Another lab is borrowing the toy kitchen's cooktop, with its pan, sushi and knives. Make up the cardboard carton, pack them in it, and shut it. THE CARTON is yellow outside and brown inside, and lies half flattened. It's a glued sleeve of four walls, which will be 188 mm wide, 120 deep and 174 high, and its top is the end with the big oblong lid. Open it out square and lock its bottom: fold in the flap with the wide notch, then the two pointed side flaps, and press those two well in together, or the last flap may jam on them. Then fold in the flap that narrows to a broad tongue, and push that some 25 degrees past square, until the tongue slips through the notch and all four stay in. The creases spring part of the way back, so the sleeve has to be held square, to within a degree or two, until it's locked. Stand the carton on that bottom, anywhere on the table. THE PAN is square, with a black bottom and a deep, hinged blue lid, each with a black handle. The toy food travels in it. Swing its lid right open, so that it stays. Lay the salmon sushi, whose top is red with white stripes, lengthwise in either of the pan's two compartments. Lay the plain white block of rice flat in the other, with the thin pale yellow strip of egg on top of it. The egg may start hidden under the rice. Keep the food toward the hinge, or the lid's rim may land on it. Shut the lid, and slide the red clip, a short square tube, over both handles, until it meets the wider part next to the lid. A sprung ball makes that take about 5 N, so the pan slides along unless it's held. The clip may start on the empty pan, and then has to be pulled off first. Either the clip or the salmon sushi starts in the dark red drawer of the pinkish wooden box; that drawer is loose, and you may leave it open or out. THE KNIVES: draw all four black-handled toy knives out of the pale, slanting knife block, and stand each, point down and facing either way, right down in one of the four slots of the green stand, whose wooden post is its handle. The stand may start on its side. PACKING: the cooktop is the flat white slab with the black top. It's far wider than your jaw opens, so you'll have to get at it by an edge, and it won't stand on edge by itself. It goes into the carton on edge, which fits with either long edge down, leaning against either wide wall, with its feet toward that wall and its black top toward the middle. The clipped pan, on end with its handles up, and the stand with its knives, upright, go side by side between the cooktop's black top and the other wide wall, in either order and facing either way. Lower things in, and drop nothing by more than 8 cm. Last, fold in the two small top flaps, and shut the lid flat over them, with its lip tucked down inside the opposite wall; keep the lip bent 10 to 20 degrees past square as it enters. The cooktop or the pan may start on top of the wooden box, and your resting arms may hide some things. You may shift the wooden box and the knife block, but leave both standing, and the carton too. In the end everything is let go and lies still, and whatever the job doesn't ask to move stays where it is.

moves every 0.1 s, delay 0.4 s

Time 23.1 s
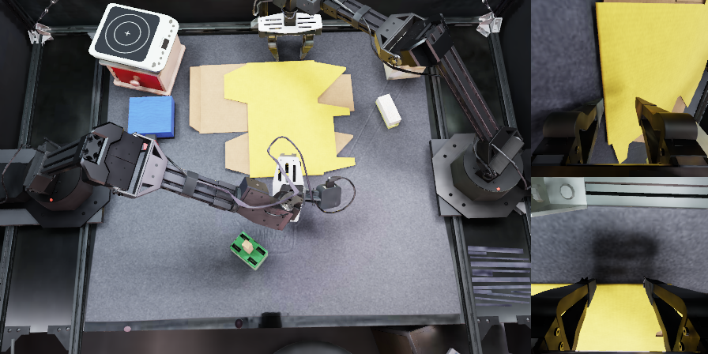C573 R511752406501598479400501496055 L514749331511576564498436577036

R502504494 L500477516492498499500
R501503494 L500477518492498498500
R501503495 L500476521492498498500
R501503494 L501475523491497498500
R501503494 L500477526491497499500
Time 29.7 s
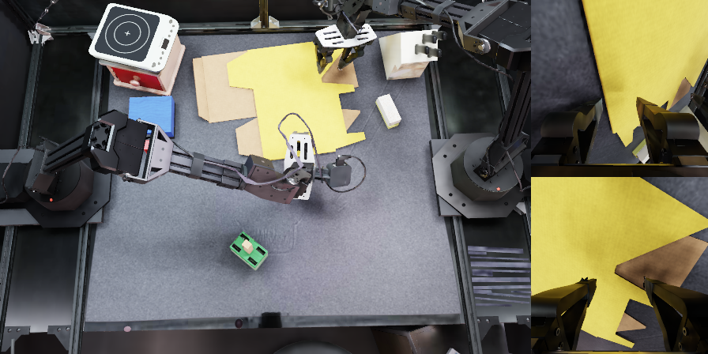C573 R535743392472594482412467464055 L524748343522574564497435576039

R507505497500500502500
R507506496
R507507496500500502500
R505505497
R504502498
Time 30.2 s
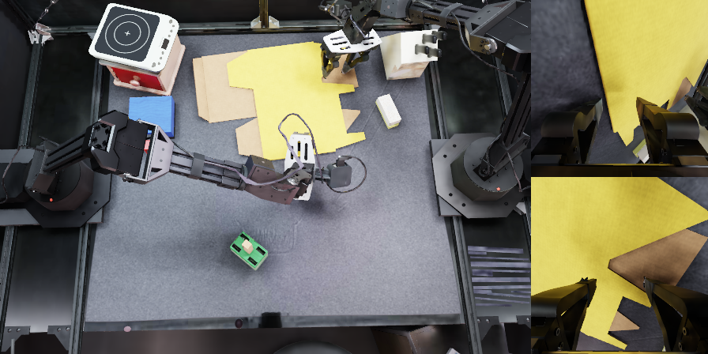C573 R538745390469593482415464461055 L524748343522574563497435576038

R503500499
R503501498
R503501498
R504501499
R503500499
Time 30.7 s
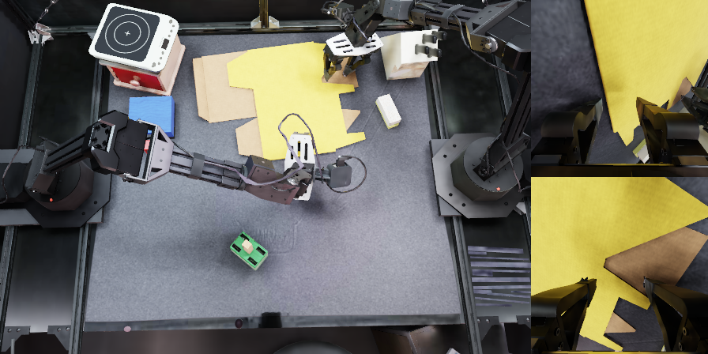C573 R539747390467593482416463460055 L524748343522574563497435576038

hold
hold
hold
hold
hold
hold
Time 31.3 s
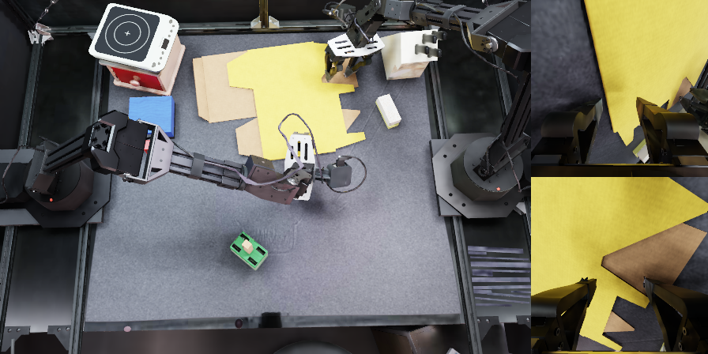C573 R540747389467593481416463461055 L524748343522574563497435576038

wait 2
L500501498
hold
R501501503500498500460 L502498497500494502500
R501501508501497500460 L505496495500488505500
R502502512500496500460 L508495495500488504500
R501503513500495500479 L510494499501490503500
R502504513500495500495 L513494502501496500500
R501504513500495500500 L514495506501499498500
R501504513499495500500 L516495507501501497500
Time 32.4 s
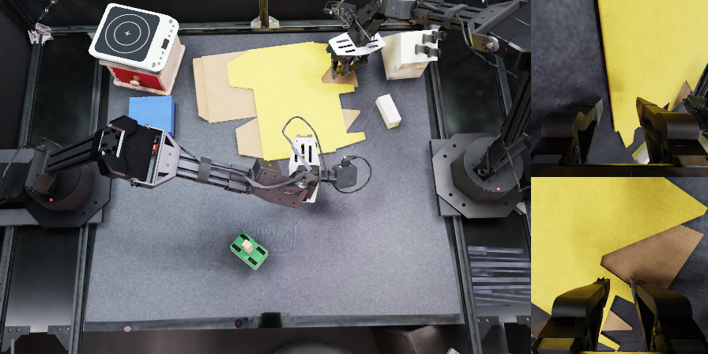C573 R540747390467593481417462459014 L525748341515575564493436576038

R501504514499495500500 L516495508501501497500
R501507510500497499500 L513498510501501497500
R500510506 L510502512
R498512503 L506501512
R498512502 L502501512
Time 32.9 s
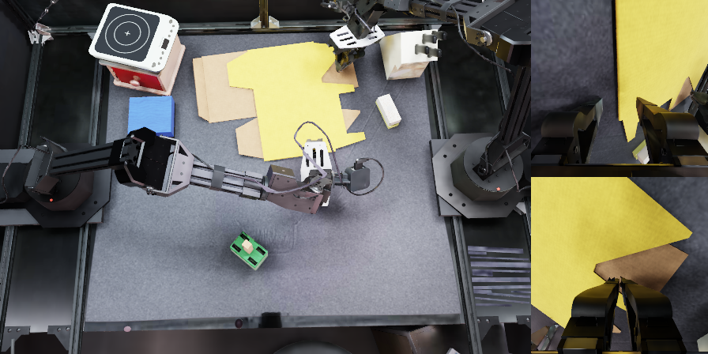C573 R541747395468592479420462453000 L531748339513575565490436576038

R497512502 L500502512
R498512500 L500501512
R498513499 L499502511
R498513499 L499502511
R498513499 L498502515
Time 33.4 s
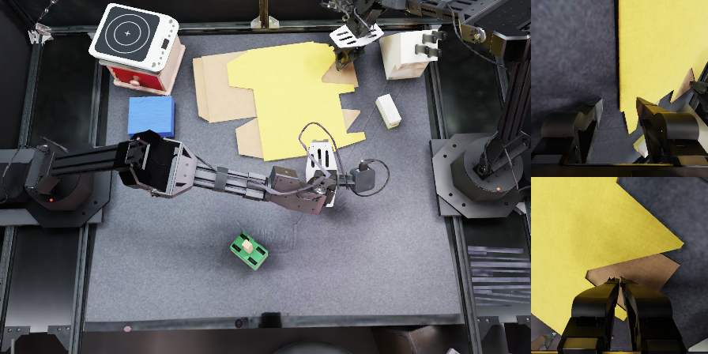C573 R542750397469593479421463452000 L534748339516574565490435576038

R500513499 L498501519
R500513498 L497501521
R500512498 L496500524
R500513498 L495500526
R500513498 L493501529
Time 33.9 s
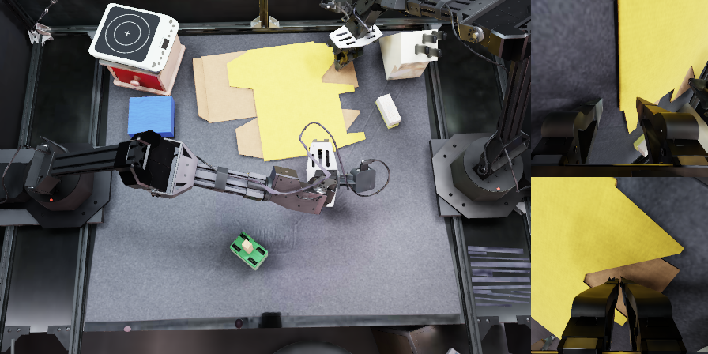C573 R541751397468593480421462452000 L535748339517574565490435576038

R500513499 L494500528500497501500
R500513499 L493501525500496501500
R500513498 L493498524500496501500
R500512498 L493494524499497502500
R500512498 L493491524498497501500
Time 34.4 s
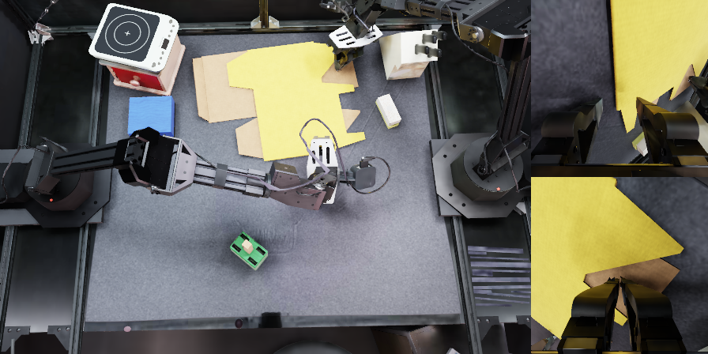C573 R541751397468593480421462452000 L535748341519574565491436576038

R500513498 L493488524498496501500
R501513498 L495483521497497500500
R500513498 L496479520497497499500
R500513498 L497476519496497499500
R501512498 L498470520496497498500
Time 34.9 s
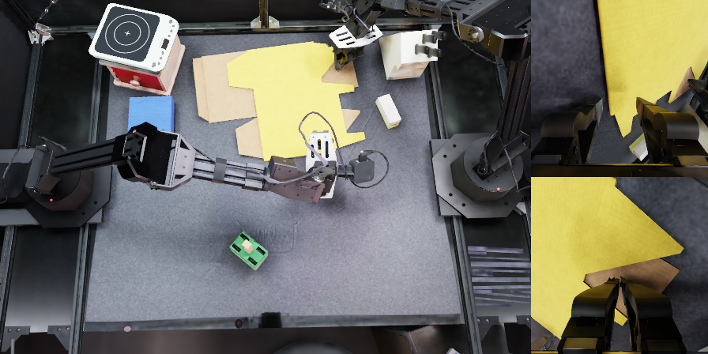C573 R541751397468593480421462452000 L534748344518575564491437577038

R501513498 L499466523496497497500
R501512497 L500462525496497496500
R501512497 L500462528496497496500
R501513497 L499463531496497496500
R501512497 L499462533497496495500
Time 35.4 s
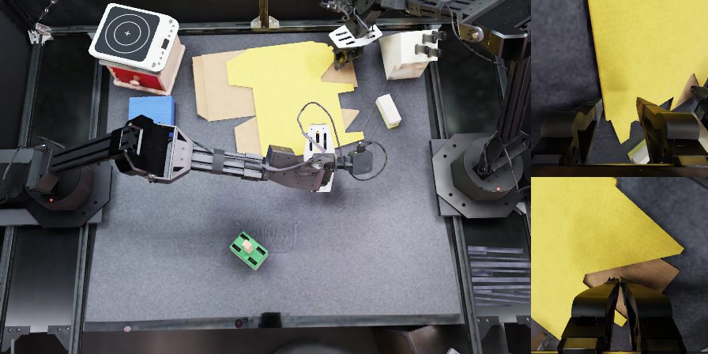C573 R541751398467592480421462452000 L533748346515580558492442581039

R501513497 L499461536497496495500
R501512497 L498463539497495496500
R501513496 L498465538498495496500
R501513497 L498467538499495496500
R501513497 L498469538500495496500
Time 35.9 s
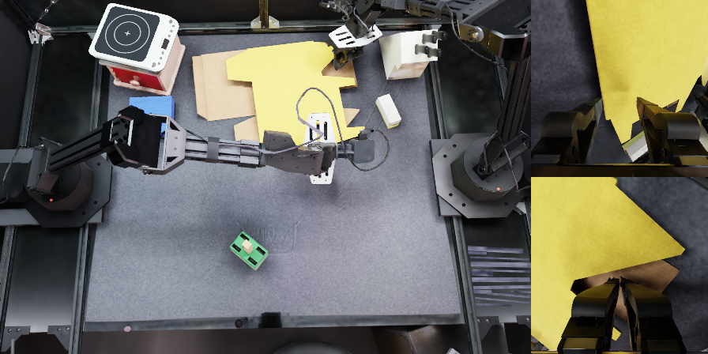C573 R541751398467592480421462452000 L532742347517584551493449586039

R501512497 L498471538500495496500
R501513497 L498470539500495496500
R501512497 L497470540500495496500
R501513496 L497470542500494496500
R501512496 L497471540501494496500
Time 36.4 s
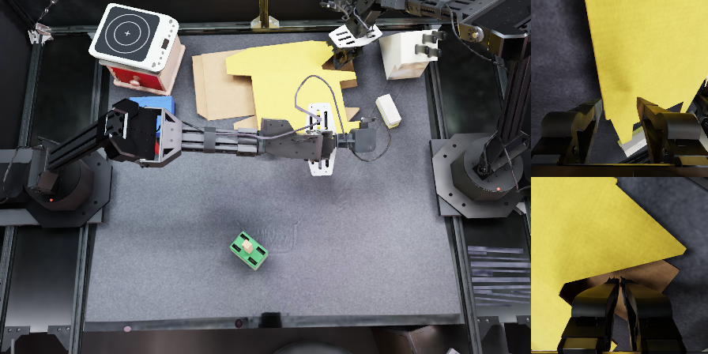C573 R541751398467592480421462452000 L532738349517587546493454589040

R501512496 L497474538502494496500
R501512496 L497476538503495496500
R501512496 L497477537502495496500
R501512497 L497477537503495496500
R501512496 L497478537503495496500
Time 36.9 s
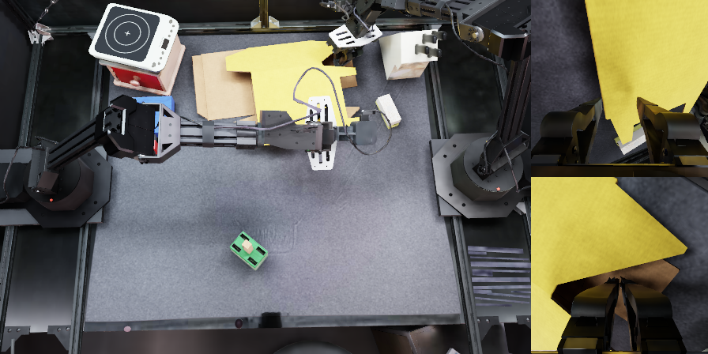C573 R541751398467592480421462452000 L532735350517588543493457590040

R501513496498498498500 L497483532502495497500
R501512495498499498500 L497487528502496498500
R500512494498498498500 L497488525502496498500
R500512493498498498500 L497488524502496498500
R500513492497498498500 L497488524502497498500
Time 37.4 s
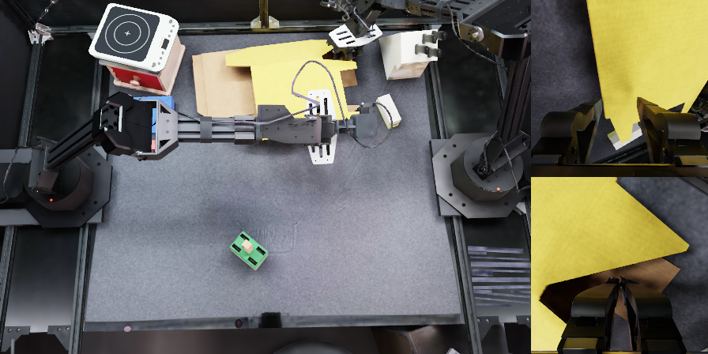C573 R541751399467592481421462452000 L533732353518588544491457590040

R499512492498498498500 L497488523502497498500
R499513491497498498500 L497489523502497499500
R500512492498497498500 L497488523502497499500
R500512491497497498500 L497488523502496498500
R500513491497497498500 L497489522502496498500
R500513490497497497500 L498489520501497498500
R499512491498497497500 L497489522501496498500
R500513491498497497500 L497489522502496498500
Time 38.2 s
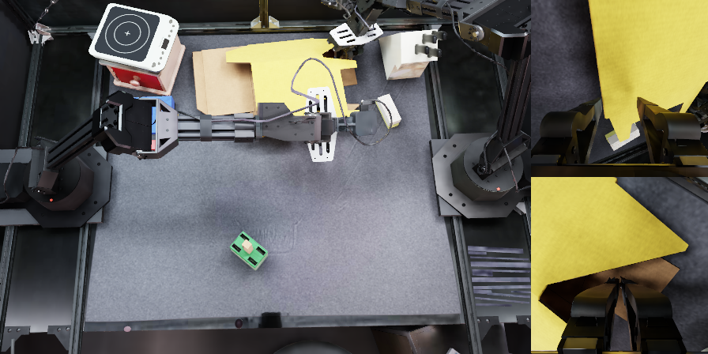C573 R541751400466592481421461453000 L532732354518588544491456590040

R500512491497498498500 L497489522502497498500
R499512491497497498500 L497489522502497498500
R500513491497497497500 L498492515501497499500
R499513491498497497500 L498494509501498499500
R499512491498497497500 L499496503501499500500
R499512490497498498500 L500497497500500500500
R500495493497498498500 L499486488
R501478495497498497500 L497475481
R499465500498498498500 L495472470
R494455507 L495472460
R493463509 L496479457500504499500
R488465513 L492488452499505501500
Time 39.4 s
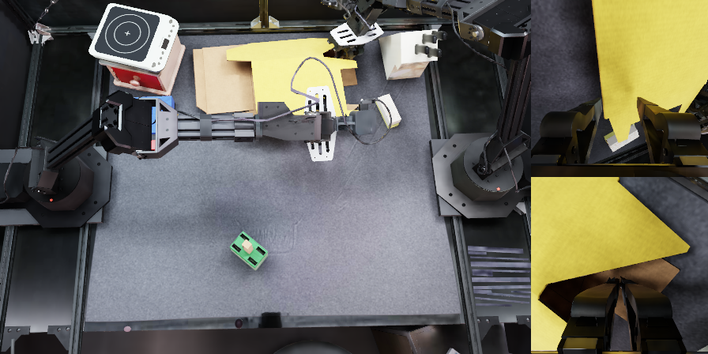C573 R542750399468592480420462453000 L531731354516588545491456589040

R485464516 L488494450499504502500
R485468514 L490496455499503501500
R484481514506505497514 L488495451499504501500
R482493516511510494513 L485496448499504501500
R477497516515512492523 L483495444499504501500
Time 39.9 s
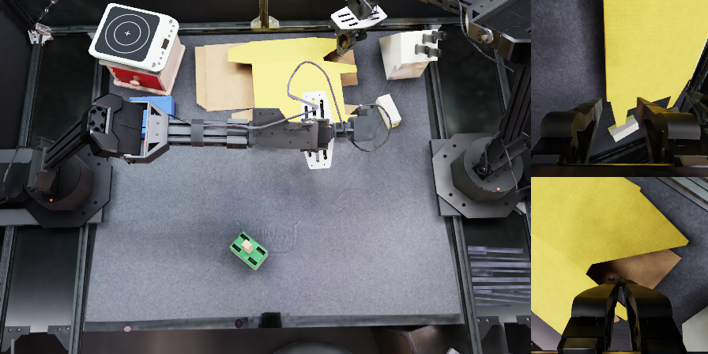C573 R540736400469592477421462453000 L528724347516588546490455589040

R476496518517513492514 L482496441499505502500
R477494519518513493520 L480497441500505503500
R477494519517513493514 L480497442500504503500
R477493520518513492520 L479497443499504502500
R477495520517513492514 L479497443499504502500
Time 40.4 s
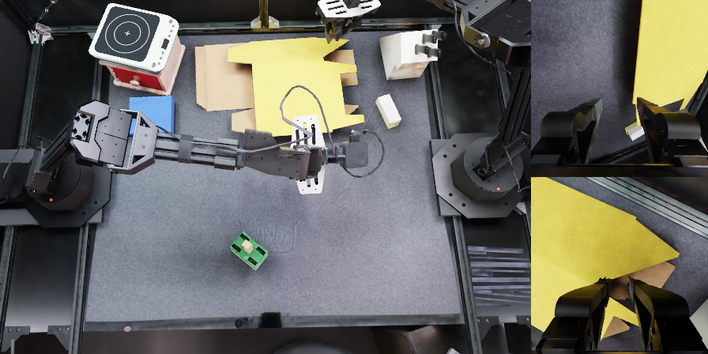C573 R535732407475597492412474461022 L523724333515588545492456589040

R476505521516513491510 L479497444499504502500
R474511523516512491500 L478499444499504503500
R475520522512507494500 L480504451499504503500
R478524518507503497500 L483509459499504502500
R483524515504501498500 L486511466500503502500
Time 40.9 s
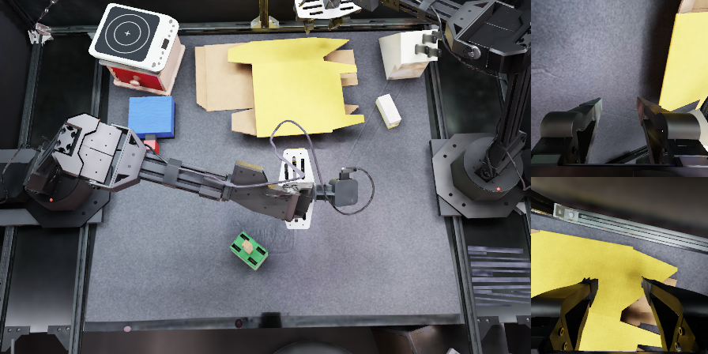C573 R526731414488597520403492479051 L517723315513588545495455589040

R488516511 L489508473499503501500
R489514507 L491507478500503501500
R489513504 L492505481500503501500
R489512503 L494502482
R490507502 L494502482
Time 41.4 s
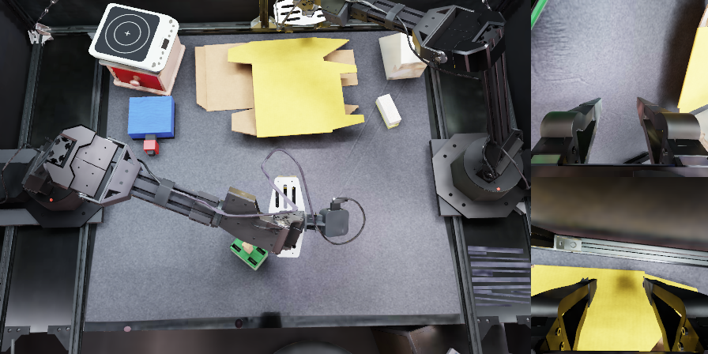C573 R519740421497595532401501488053 L512725303512589544497456590040

R491506502 L494502483
R492506502 L494501483
R491507502 L494501485
R490507501 L496501492
R491507501 L498500497
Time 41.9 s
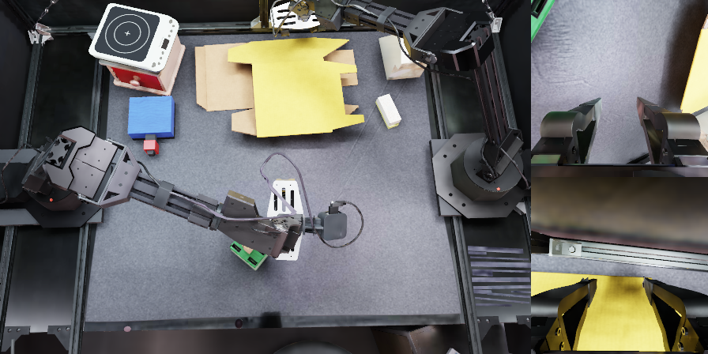C573 R517745422498595532401502488053 L512726302512589544497456590040

R491506501
R492502502
R493500501
R494499501
R494499502
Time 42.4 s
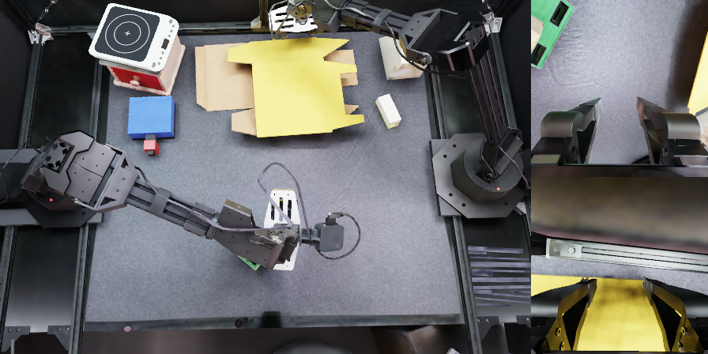C573 R516748422498595532401502488053 L510726298513589544500456590040

R494499502
R495499501
R496499500
hold
hold
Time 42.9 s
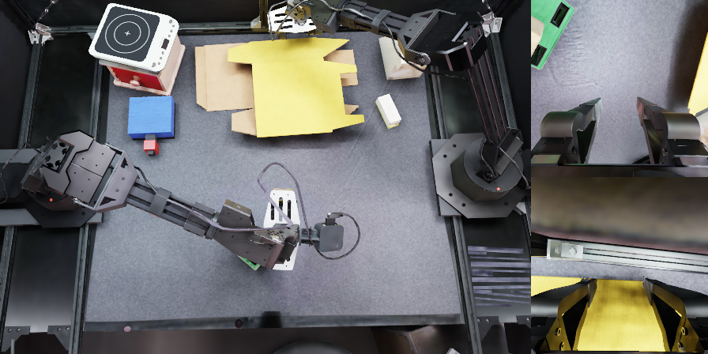C573 R516749423497595532401501488053 L510726298513589544500456590040

hold
hold
hold
hold
hold
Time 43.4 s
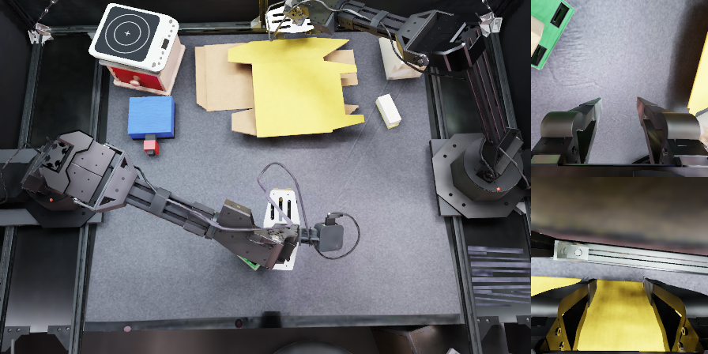C573 R514748423497594533401501488053 L510726298513589544500456590040

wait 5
R501503501500503500500
R501505503500505500500
R501507502500504500500
R500508502
R500508501
R501508501
R500508500
R501510499
R502509498
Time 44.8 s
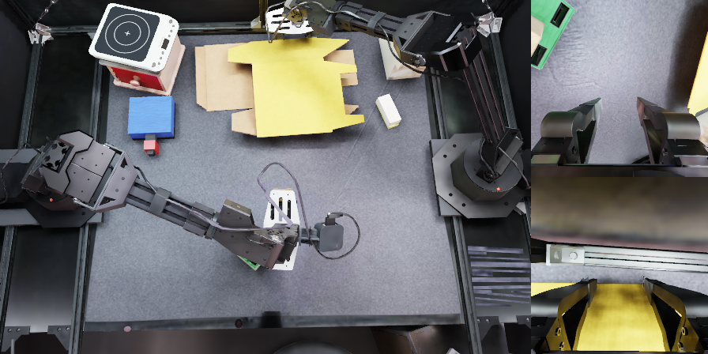C573 R515751423499594533400501492053 L510726298513589544500456590040

R503508498
R503508497
R503508497
R504508497
R504507498
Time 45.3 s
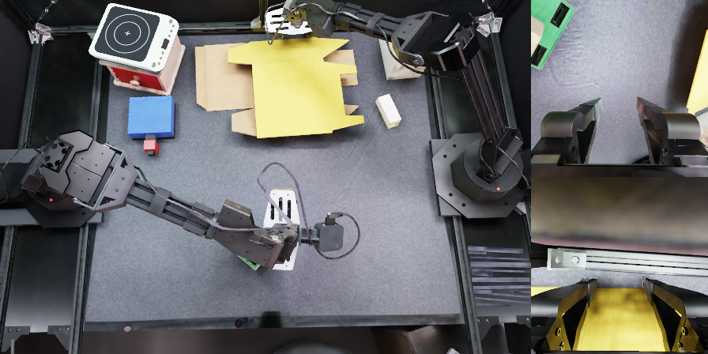C573 R514752424497594535400500492053 L510726298513589544500456590040

R503506497
R503506496
R503504497
R502504497
R503504490497501499500
R503502485496501499500
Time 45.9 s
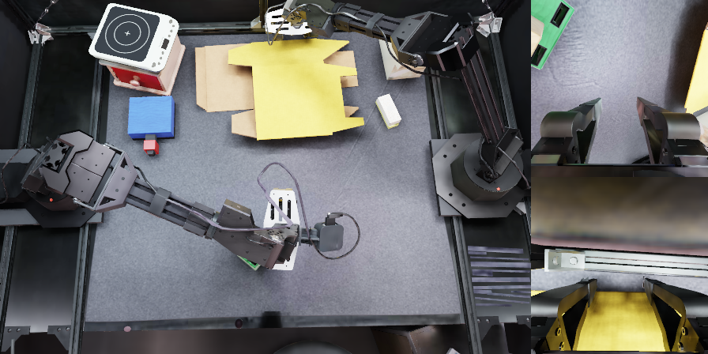C573 R514752425497594535400500492053 L510726298513589544500456590040

R502502479495501499500
R500501476495500499500
R499502473494500499500
R497500472495500499500
R497502477496499499500
R496500479496499499500
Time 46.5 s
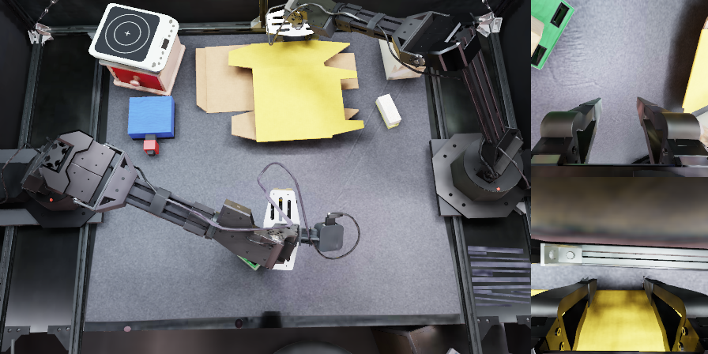C573 R515753422498595532400500494054 L510726298513589544500456590040

R496501479496499499500
R497501478496499499500
R497502481497498499500
R497501482497498500500
R496501482497498499500
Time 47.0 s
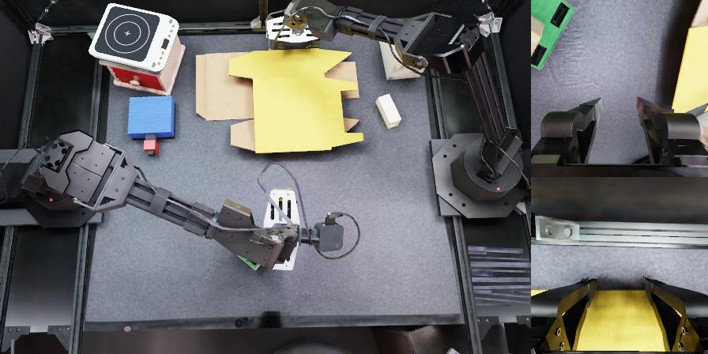C573 R515753416499596528400500496054 L510726298513589544500456590040

R496501481497499499500
R497502481497499500500
R497501483
R497501485
R497501488
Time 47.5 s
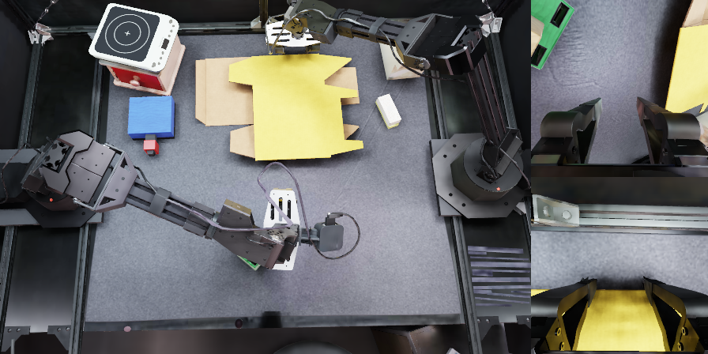C573 R515753413499597525400500496054 L510726298513589544500456590040

R498501490
R497501491
R497501491
R497503490
R497501491
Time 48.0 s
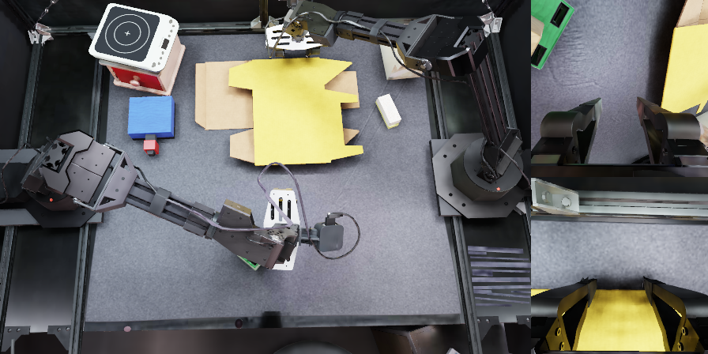C573 R515753410499597524400500496054 L510726298513589544500456590040

R498502490
R497501490
R497501491
R498501491
R498501490
R497501491
R497500491
R497502490
R498502491
R497501490
R496501490
R497501491
R497502490
R498501491
R497501491
R497501490
R497502490
R498501491
R498502491 L504507513502499500500
R497502490 L508512526504499500500
R497502490 L511519536506499500505
R497502490 L511524541507499501505
R497501491 L510529540508499502508
R498502491 L509530538508499502505
R498502491 L509529538508499502507
R497502490 L509528538507500502505
R498501491 L506529539507500502500
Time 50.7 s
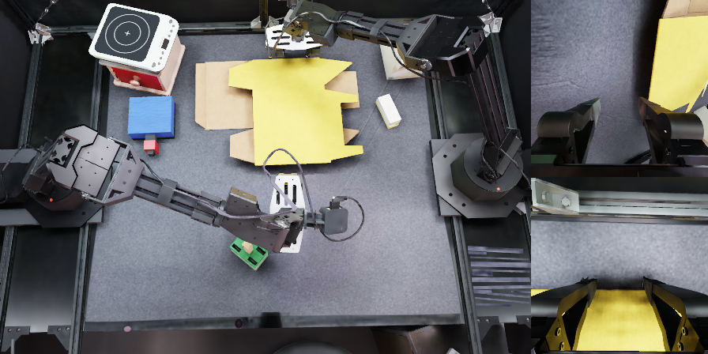C573 R515753410499597524400500496054 L514729309514586549497450587045

R497502490 L504527540507500502500
R497502490 L501523542506500502500
R496500491 L498520542504499502500
R497501491 L497513533
R497501490 L497508522
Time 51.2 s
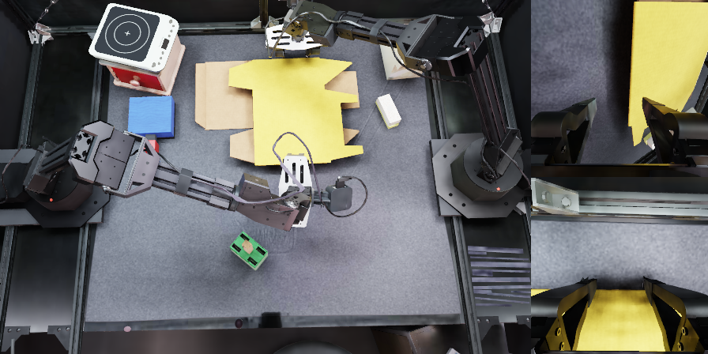C573 R515753410499597524400500496054 L518738325514580558497442581052

R497502490 L498501512497500501500
R498502491 L498496507495501501500
R497502490 L498491506493501501495
R498502490 L499488507493500500495
R498501491 L498488509493499500491
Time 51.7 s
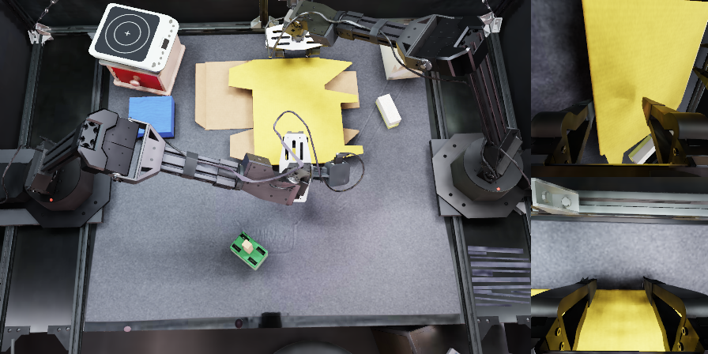C573 R515753410499597524400500496054 L518742340512578561496439579052

R497502490 L500487511493498499494
R497502490 L500486513493498499491
R498502491 L501487515493498499493
R497502490 L501486519493498499495
R498501490 L501486521493498499495
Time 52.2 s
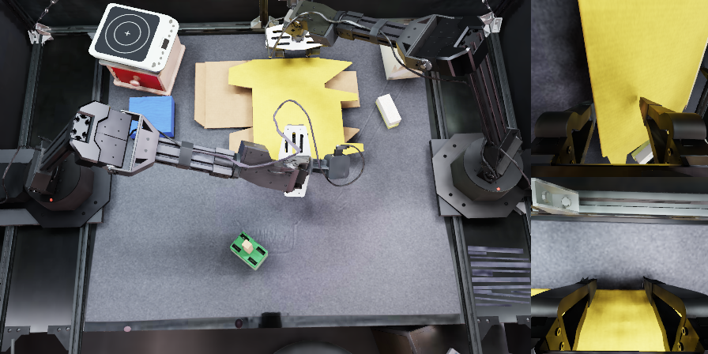C573 R515753410499597524400500496054 L518739340512584553499446584045

R498501491 L500488523495498499500
R497501491 L500487526498497499506
R497502490 L500488528499497500500
R497502491 L499488531500496500500
R498502490 L498492529500496500500
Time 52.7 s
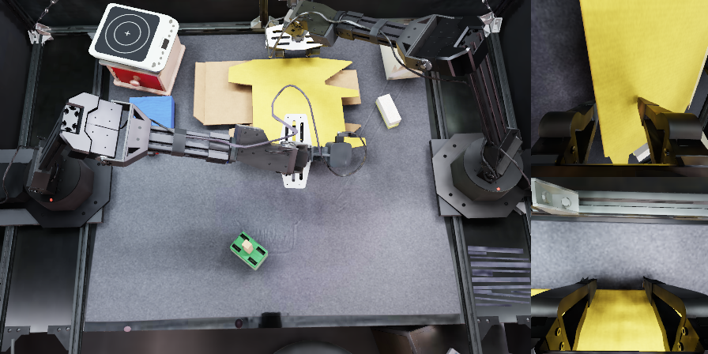C573 R515753410499597524400500496054 L518733340514588545500455589041

R498501490 L498495528501496499500
R497502490 L498497527501496499500
R497501490 L498498526501496500500
R497501490 L497500525501496500500
R497502490 L497500525501496500500
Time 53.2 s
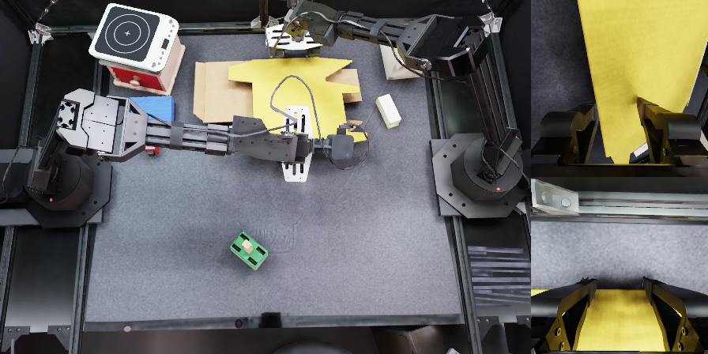C573 R515753410499597524400500496054 L518730342514589542500457590040

R498502490 L497501526501496500500
R497501490 L496502525501496501500
R497501490 L497500525501496500500
R496500491 L497501525501496500500
R496501490 L496501525501496500500
R497502490 L497502525501496500500
R497502489 L496501525501496501500
R498502490 L495503525501496501500
R497501490 L496501525501496501500
R497501490 L496502525501496501500
R498502490 L496502525501496501500
R502503489497499499500 L496502531501495501500
R505504488496499499500 L496503537501495501500
R505504489491500499500 L496502541501495501500
R503503488487500499500 L495501546501495500500
R501504487484499499500 L494500548501494501500
R499505488483499499500 L493500550501494501500
R498504488483499499500 L492500551501493501500
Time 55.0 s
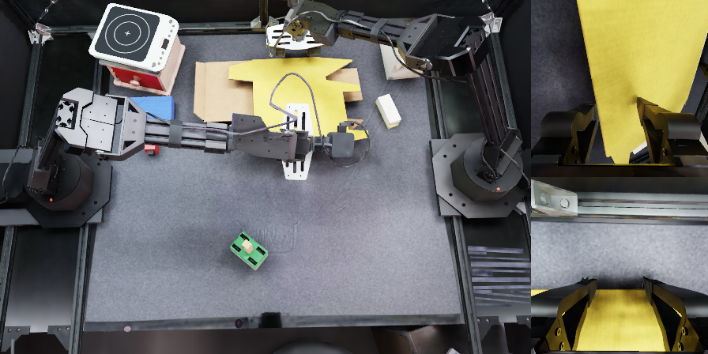C573 R515753410499597523400500496054 L519729342515589542501457590040

R497504487482498499500 L492499553501493501500
R497505487482498499500 L492499553501492502500
R496504487483498499500 L491501553501492502500
R496505486484498499500 L490503553501492502500
R495504487485498499500 L490506551501492502500
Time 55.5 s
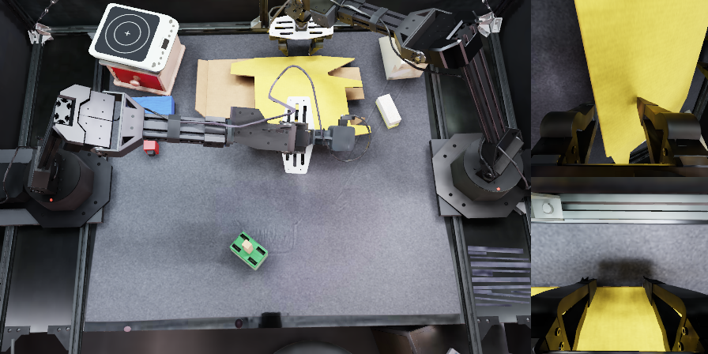C573 R517752410500600503400500498054 L519726345517589542502457590040

R495504487489498500500 L490508546500492502500
R496504487492498500500 L490510547500493502508
R495505487494498500500 L490512546499492503500
R496505487495498499500 L490512544499493503500
R496505486495498499500 L490513542499493503508
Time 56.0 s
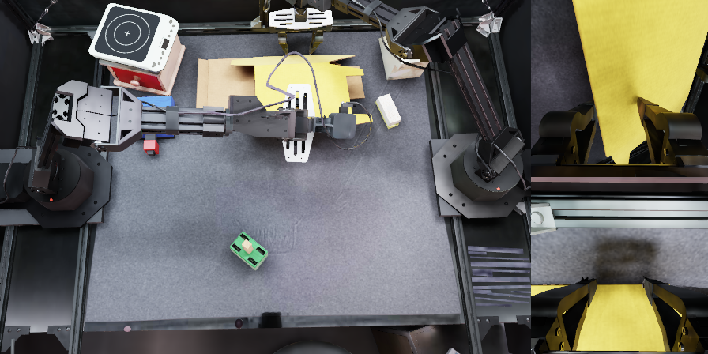C573 R517752410501599484400501498054 L520722350518589543501457590041

R496505487496499499500 L490513541499493503500
R495504487496499500500 L489515541500492503500
R495504487497498500500 L489515538500493503500
R496505487496498499500 L489516536500493503500
R496505486497498499500 L490516536500493503500
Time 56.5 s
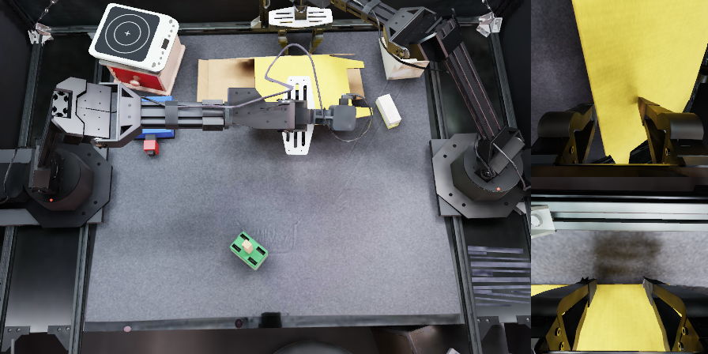C573 R517752410501598481400500497054 L520721353518589542501457590043

R496504487497498499500 L490516535500493503500
R495504487497498500500 L489516535500493503500
R495504487497498500500 L489516535500493503500
R496504487497498499500 L489516535500493503500
R495504487497498499500 L492516538498493503514
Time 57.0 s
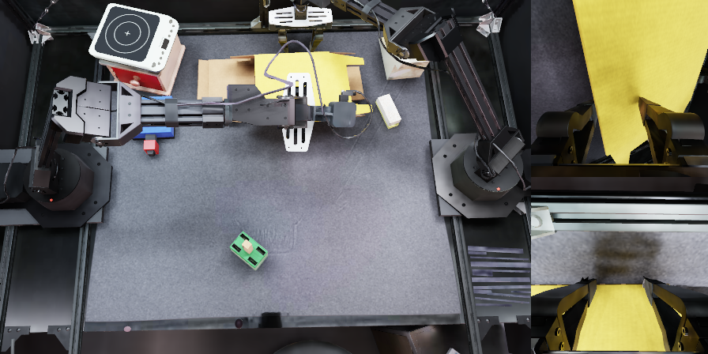C573 R517752410501598480400500497054 L520721354518589542501457590044

R495504487497498499500 L495515540497493503500
R496505487497498499500 L496513537498493503500
R495505487497498500500 L497511527498495502500
R495505487497498500500 L495512527498496502500
R495505487497498500500 L495513528499496502500
R495504487497499500500 L495513530499497503500
R496504487497498499500 L494515531500497503500
